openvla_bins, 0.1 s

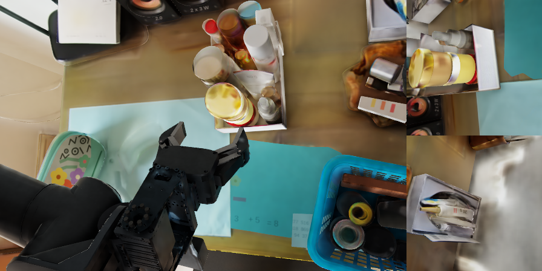R 327 -120 459, 1 -73 68, 91 -27 -31, 107. L 14 -8 528, 34 -61 72, -93 -10 36, 89. Camera 691, -35 -11 -93

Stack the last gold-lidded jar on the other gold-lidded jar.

128 128 128 128 128 128 255 128 130 126 128 128 128 216
